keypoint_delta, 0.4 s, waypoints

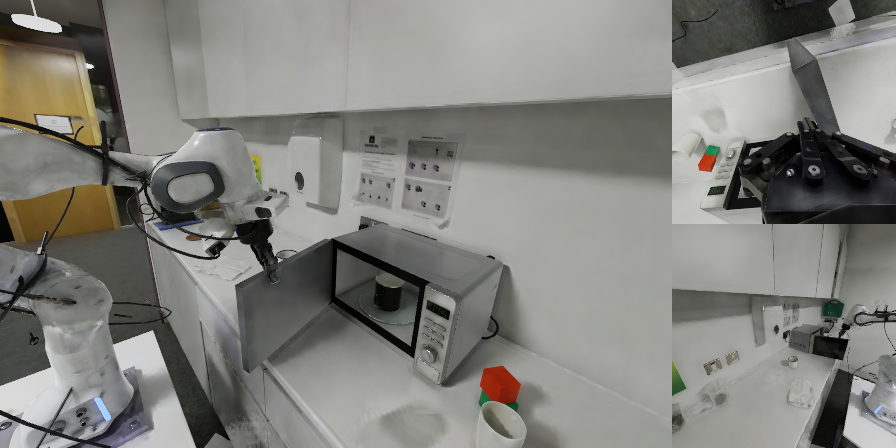R -137 323 570, 24 96 15, -51 -1 86, 0. Camera 571, 1 31 95, 100 -3 0

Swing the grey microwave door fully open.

R433517528502499501503499501
